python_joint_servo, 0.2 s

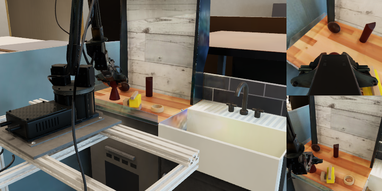R joints 26 19 59 -8 -46 3, 271 149 80, 70 45 -55, 54 -84 0, 30. Camera -396 -559 329, 72 63 -29, 65 -76 0
arm.servo_j([0.453, 0.334, 1.037, -0.136, -0.806, 0.049])
arm.gripper.move(0.030)

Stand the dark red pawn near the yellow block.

arm.servo_j([0.456, 0.339, 1.034, -0.129, -0.805, 0.041])
arm.gripper.move(0.019)
